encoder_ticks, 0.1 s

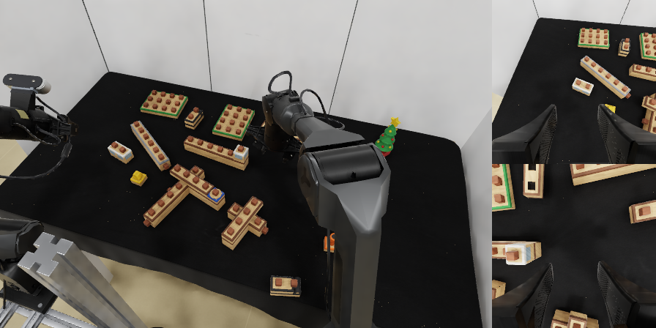R joints 32 119 -88 -8 48 40, 412 -84 109, 28 7 -96, -7 -99 -10, 51. L joints 12 45 -31 -4 36 5, 232 352 225, 66 12 -74, 18 -98 0, 48. Camera -133 -193 736, 60 20 -77, 32 -95 0
2416,3406,1042,1957,2594,2504,51,2186,2565,1696,2000,2453,2105,48

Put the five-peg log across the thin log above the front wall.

2381,3439,988,1927,2560,2450,52,2186,2565,1696,2000,2453,2105,48
